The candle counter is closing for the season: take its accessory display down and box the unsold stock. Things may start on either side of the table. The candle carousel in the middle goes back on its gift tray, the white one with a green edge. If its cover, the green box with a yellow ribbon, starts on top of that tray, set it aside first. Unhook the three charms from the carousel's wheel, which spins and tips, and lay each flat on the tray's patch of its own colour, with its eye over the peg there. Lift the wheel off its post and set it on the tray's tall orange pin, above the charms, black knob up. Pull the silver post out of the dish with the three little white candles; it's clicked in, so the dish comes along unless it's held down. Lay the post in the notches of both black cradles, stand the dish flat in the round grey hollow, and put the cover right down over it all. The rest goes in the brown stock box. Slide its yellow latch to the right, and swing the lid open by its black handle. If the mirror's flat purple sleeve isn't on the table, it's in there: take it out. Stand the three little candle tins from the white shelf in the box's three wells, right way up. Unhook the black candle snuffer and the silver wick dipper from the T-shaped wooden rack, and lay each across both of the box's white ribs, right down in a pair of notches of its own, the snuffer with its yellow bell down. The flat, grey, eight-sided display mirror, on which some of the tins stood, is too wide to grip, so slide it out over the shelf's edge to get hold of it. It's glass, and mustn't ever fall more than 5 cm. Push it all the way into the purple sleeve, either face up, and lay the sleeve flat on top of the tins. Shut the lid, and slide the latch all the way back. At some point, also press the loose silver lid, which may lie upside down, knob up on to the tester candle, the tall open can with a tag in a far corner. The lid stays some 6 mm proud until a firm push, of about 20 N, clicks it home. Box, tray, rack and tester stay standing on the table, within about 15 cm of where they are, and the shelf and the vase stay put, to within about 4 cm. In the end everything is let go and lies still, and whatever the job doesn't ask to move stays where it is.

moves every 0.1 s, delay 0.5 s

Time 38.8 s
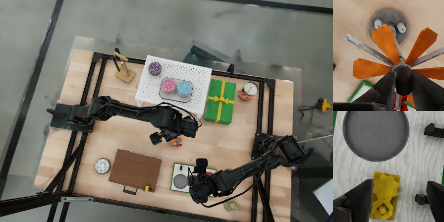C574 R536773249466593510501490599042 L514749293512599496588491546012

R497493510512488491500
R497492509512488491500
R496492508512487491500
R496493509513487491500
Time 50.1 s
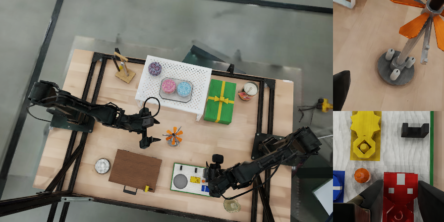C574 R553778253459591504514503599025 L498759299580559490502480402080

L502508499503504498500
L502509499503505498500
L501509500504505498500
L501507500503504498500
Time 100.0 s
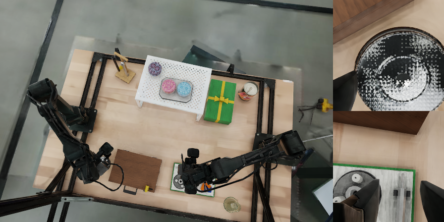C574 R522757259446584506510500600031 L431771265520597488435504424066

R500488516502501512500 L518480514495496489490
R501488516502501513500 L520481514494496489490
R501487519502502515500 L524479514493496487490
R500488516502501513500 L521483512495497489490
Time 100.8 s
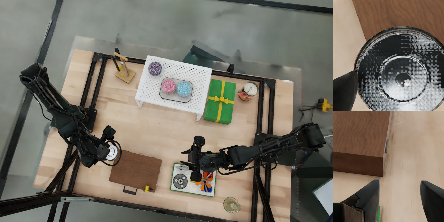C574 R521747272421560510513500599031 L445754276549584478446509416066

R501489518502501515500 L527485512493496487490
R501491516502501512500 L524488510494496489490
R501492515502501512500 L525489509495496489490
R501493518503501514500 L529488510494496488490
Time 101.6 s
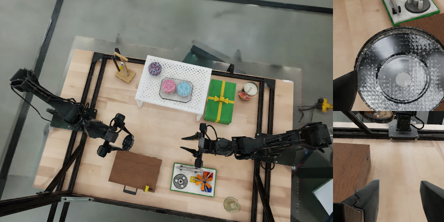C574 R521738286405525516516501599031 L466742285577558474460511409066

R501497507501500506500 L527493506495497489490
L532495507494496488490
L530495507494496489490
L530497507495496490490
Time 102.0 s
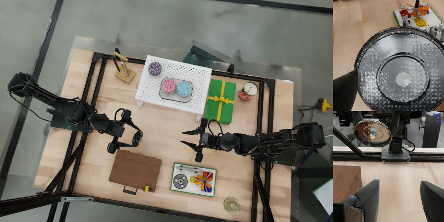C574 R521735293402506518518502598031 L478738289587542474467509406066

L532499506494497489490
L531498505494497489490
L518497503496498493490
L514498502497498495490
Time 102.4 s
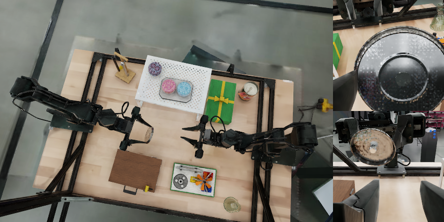C574 R521735295402501518518502598031 L489736292593528476473508404066

L516500503498498495490
L516499502498498495490
L513498502498499495490
L510500502498499497490
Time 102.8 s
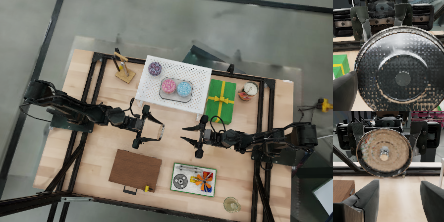C574 R521735295402501518518502598031 L501735294597512478478504403066

L508499502498499497490
L506500501
L505500500499499498490
L506499501
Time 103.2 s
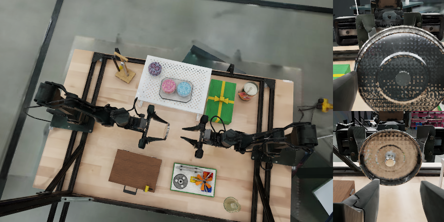C574 R521734295402501518518502598031 L506736295598506480480503402066

L506499501499499498490
L505499500
L503500500499500498490
L502499500
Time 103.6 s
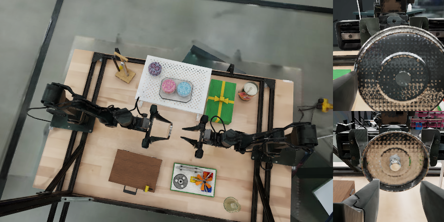C574 R521734295402501518518502598031 L510736296598502481481502402066

hold
hold
hold
hold
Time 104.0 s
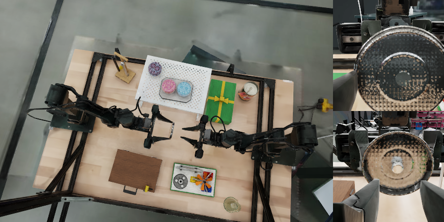C574 R521734295402501518518502598031 L512736296598500482482501402066

R493500502501500504500
R487500504502500507500
R488500504502500507500
R490500503501500505500
R491502502501500503500
R492500502500500503500
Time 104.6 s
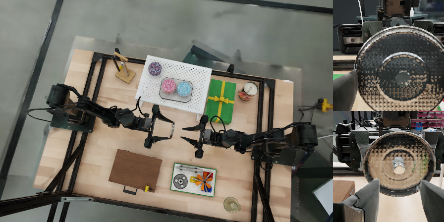C574 R520735295402499518518502598031 L512735296598499482482501402066

R494501502500500502500
R495500501
R495500500
R495500501500500501500
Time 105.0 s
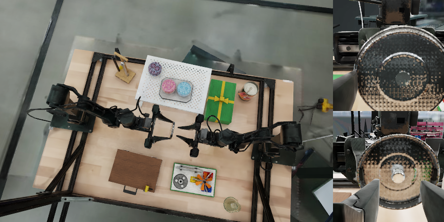C574 R515734296402491518518502598031 L512735296598499482482501402066

R495500501
R496500501
R498500500500500500470
R499500500500500500470
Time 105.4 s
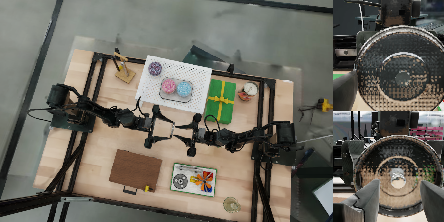C574 R513734297402489518518502598031 L512735296598499482482501402066

R499500499501500500482
R499501500500500500490
R500500500500500500490
R500499500500500500490
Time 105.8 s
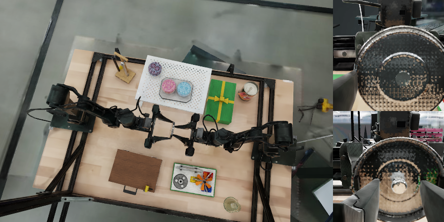C574 R512734297402488518518502598025 L512735296598499482482501402066

hold
hold
hold
hold
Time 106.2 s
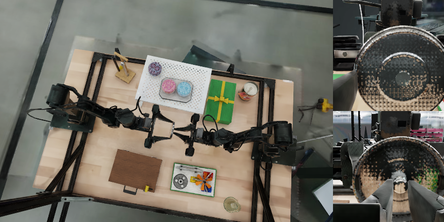C574 R512734297402488518518502598011 L512735297598499482482501402066

L500500500500500500515
L500500499500500500515
L500500499500500500511
hold
hold
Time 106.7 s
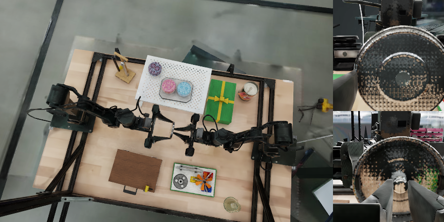C574 R512734297402488518518502598011 L512735297598499482482501402066

hold
hold
L485500503500500502500
L471501506501500504500
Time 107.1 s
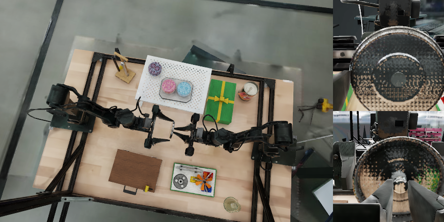C574 R512734298402488519519502598011 L512735296598499482482501402080

L466502507501500505500
L467497507502500510500
L467494507503500515500
R513499507495503495490 L469496507503499518500
R525495515491506490490 L473496506503499518500
R521496513492505492490 L483496504502500511500
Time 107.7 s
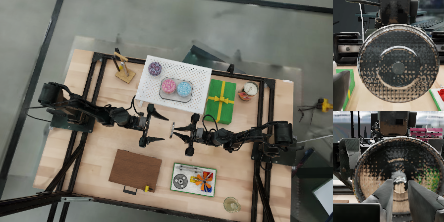C574 R512734297402488518518502598011 L503735298598503482482501402080

R521495513492505492490 L482498505503500511500
R527493516490507491490 L478498505503500514500
R521497513492506492490 L483498504502500511500
R522498512492506492490 L482500504502500511500
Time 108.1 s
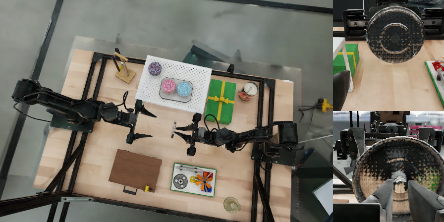C574 R516734300403496522522506597011 L490732300595525483483500401080

R527494515490506491490 L478499505503500514500
R521497513492505492490 L483499504502500511500
R522498513492505492490 L482500504502500511500
R527497515491506491490 L478500505503499514500
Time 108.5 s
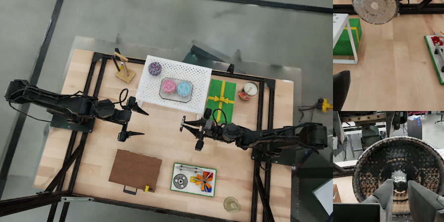C574 R525732306405511530532514594011 L483732302590541485483501401080

R522498512492506492490 L482501503502500511500
R522499512492506492490 L482502504502500512500
R527500515490506491490 L478502505503500514500
R521500513493505493490 L482501504503500511500
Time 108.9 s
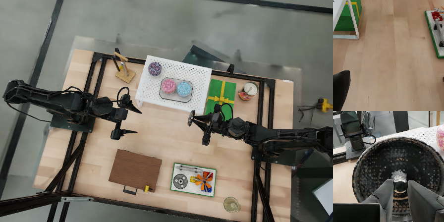C574 R534730311409523535540520590011 L476730304583554486483500401080

R521501511492505493490 L482504504503500511500
R527503515490507490490 L478505505503500514500
R522501513493505492490 L483504504502500511500
R521502511493505493490 L483504504502500511500
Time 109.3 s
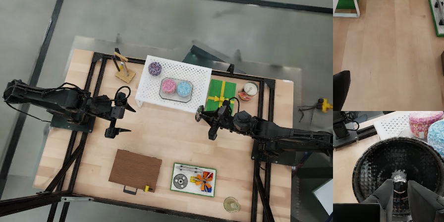C574 R545731317418541539551524582011 L466731306570570488483501401080

R527504514490507491490 L478505505503499514500
R521503512492505493490 L482504504502500511500
R521504511492505492490 L493502502501500505500
R526506514491506490490
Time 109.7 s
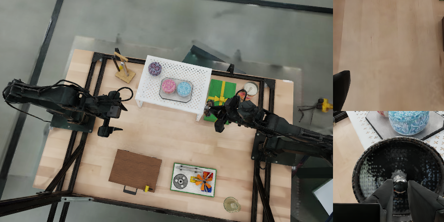C574 R554732322426555539560527575011 L459733307558581491483501401080

R522504512493505492490
R521505511493505493490
R526508514491506491490
R522507512492505492490
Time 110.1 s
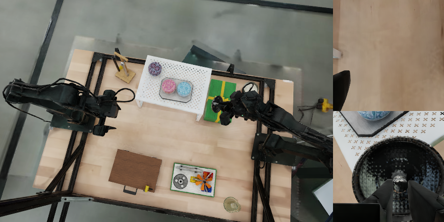C574 R562733327435566538569528567011 L453734309547588493484501401080

R521507512492505492490
R526509514491507490490
R523508512492506492490
R522509512492505492490
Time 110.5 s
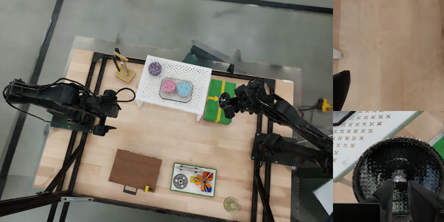C574 R571735331446577535577527559011 L453734308547588493483501401080

R526512515491506491490
R522510512492506492490
R522510512492506492490
R526513514491506491490
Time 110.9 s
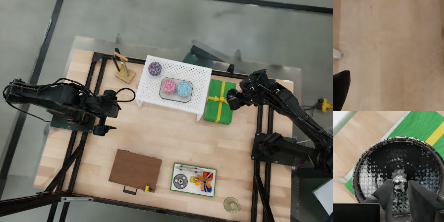C574 R582739337461588529585522547011 L453734308547588493483501401080

R523512512493506492490
R522512512493505492490
R523513513492506492490
R524513512492506492490
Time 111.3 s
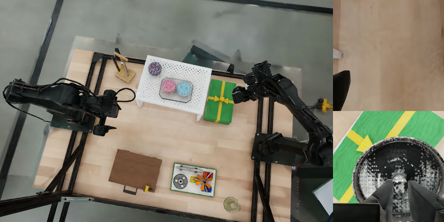C574 R589742341471593522590518540011 L453734308547588493483501401080

R513507507496503495490
R510505505496502496490
R511505506496503496490
R512506506497503496490
